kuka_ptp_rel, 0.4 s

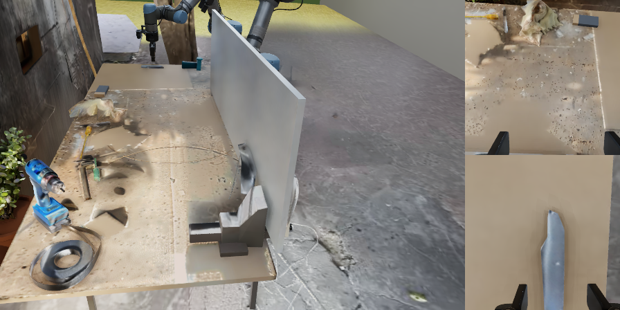R joints -55 -116 -98 -57 92 41, 574 -147 58, 0 -1 -100, -11 -99 1, 59. L joints -47 -57 -100 -93 72 41, 377 444 467, 46 -2 -89, -2 -100 1, 87. Camera 681 2200 804, -23 -82 -53, -97 24 6

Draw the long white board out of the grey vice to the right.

R: PTP_REL {A1 3.01, A2 3.92, A3 1.46, A4 -5.31, A5 0.03, A6 3.02}
R: GRIP(58.2)
L: PTP_REL {A1 2.89, A2 -6.86, A3 11.64, A4 -5.69, A5 -0.94, A6 2.88}
